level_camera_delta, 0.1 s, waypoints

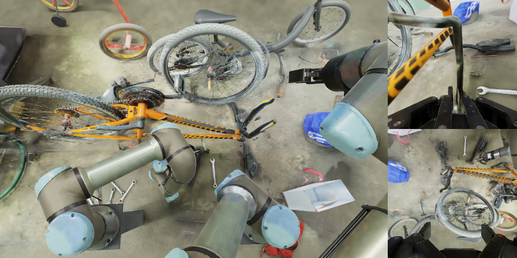R 308 486 313, -4 89 46, -100 -3 -3, 87. L 42 1314 313, 70 59 40, 30 26 -92, 11. Camera 1471, 1 94 33, 100 -1 0

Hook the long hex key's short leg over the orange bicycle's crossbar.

L533521526501491484489
